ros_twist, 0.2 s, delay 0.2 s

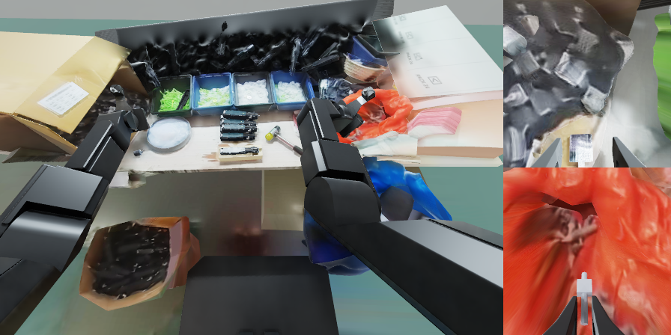R 665 -324 55, 29 -82 -50, -94 -33 -1, 11. L 704 423 27, 72 18 -67, 24 -97 -1, 36. Base. Camera 219 24 532, 50 0 -87, 0 -100 0

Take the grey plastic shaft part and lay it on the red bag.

right_twist: {linear: {x: -0.001, y: 0.002, z: -0.008}, angular: {x: 0.00, y: 0.02, z: 0.01}}
right_gripper: {position: 0.005}
left_twist: {linear: {x: 0.000, y: 0.000, z: 0.000}, angular: {x: 0.00, y: 0.00, z: 0.00}}
left_gripper: {position: 0.038}
cmd_vel: {linear: {x: 0.000, y: 0.000}, angular: {z: 0.00}}
